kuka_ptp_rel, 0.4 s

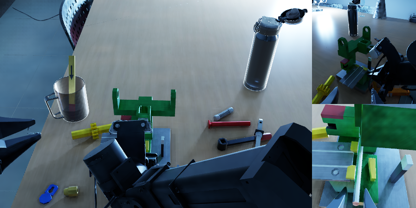R joints 52 117 70 6 45 30, 395 18 53, 87 0 -50, 1 -100 2, 16. L joints 7 73 35 21 64 20, 326 193 197, 54 -83 -12, -84 -54 -4, 34. Camera -58 -41 600, 75 3 -65, 5 -100 0

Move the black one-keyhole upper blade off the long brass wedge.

R: PTP_REL {A1 2.50, A2 -3.72, A3 -2.17, A4 -3.32, A5 1.76, A6 2.39}
R: GRIP(17.2)
L: GRIP(34.5)
